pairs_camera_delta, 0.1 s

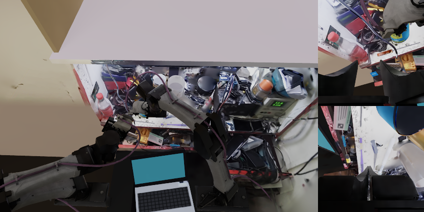R 17 42 909, -4 32 95, -1 -95 32, 0. L -184 70 798, 11 -69 71, 87 42 27, 47. Camera 1051, -1 -54 -84

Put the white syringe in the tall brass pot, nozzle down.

R: position x=+1 y=-23 z=-21 rotation rx=+4.4 ry=-1.2 rz=+2.3 | L: position x=+16 y=+17 z=+11 rotation rx=+2.9 ry=-6.5 rz=+3.1 grip=-1
